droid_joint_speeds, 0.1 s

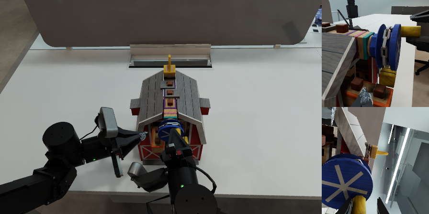R joints 68 84 45 42 61 -104, 281 -12 264, 99 14 0, -3 20 98, 25. L joints -16 86 34 50 54 2, 318 68 211, 33 -94 -2, -94 -33 0, 0. Camera -1 -1 701, 64 4 -77, 2 -100 -3

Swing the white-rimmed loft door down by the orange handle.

[0.00, 0.00, 0.00, 0.00, 0.00, 0.00, 0.73, -0.09, 0.10, 0.02, 0.11, -0.06, -0.05, 1.00]
